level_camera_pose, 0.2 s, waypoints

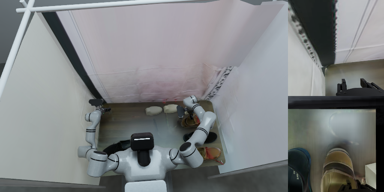R 368 1392 538, 20 98 1, -8 1 100, 16. L -336 1308 585, 4 83 55, 100 -1 -7, 41. Camera 1459, -2 88 47, 100 2 0
R592848384520598501492501600016 L416827396504583555600499493041

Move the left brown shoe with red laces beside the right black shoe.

R592848384521598501492500600041 L416827396504583555600500494041
